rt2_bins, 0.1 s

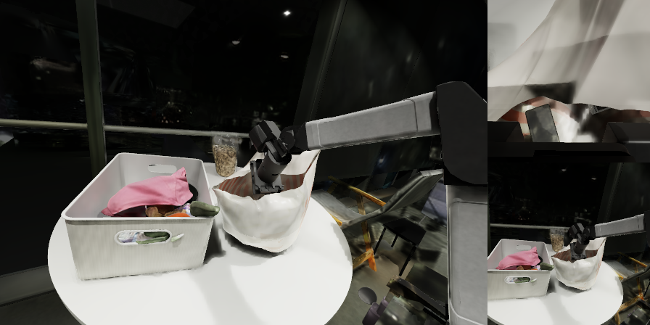R 465 24 141, 58 -33 -74, -41 -91 9, 28. Camera 88 404 415, 76 -58 -30, -55 -81 18

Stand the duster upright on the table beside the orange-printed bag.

0 125 130 122 130 140 138 100
